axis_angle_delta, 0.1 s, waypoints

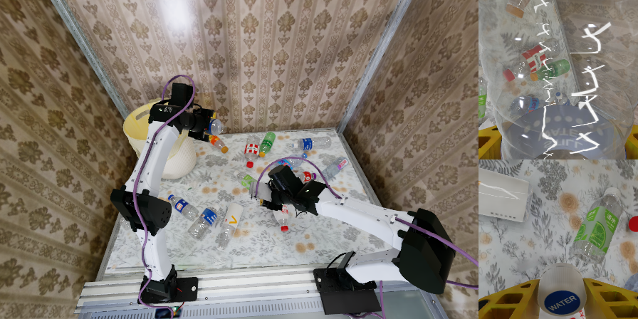R 273 -51 144, 43 45 -78, 90 -24 36, 29. L 488 134 322, 58 -40 -71, 68 -25 69, 60. Camera -78 39 823, 62 -1 -78, -5 -100 -3

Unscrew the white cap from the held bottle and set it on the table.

right position: -1.6 -0.2 -1.3; rotation: -0.47 0.62 -0.62 10.6; gripper: 0.0
left position: 1.3 2.3 5.3; rotation: -0.30 -0.92 -0.23 6.2; gripper: 1.8
